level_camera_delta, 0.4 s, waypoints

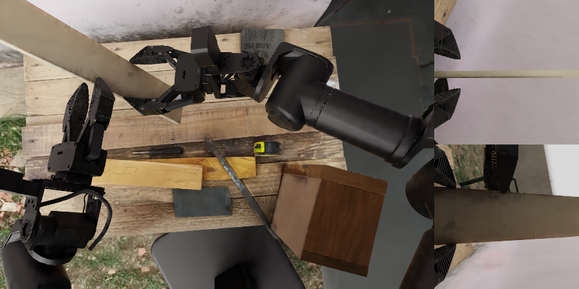R -188 549 172, -98 18 3, 7 18 98, 78. L -223 489 147, 7 18 98, 83 -56 4, 44. Camera 758, 0 100 8, 100 0 0

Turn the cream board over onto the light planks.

R500500500500500500459 L502501508500500500456
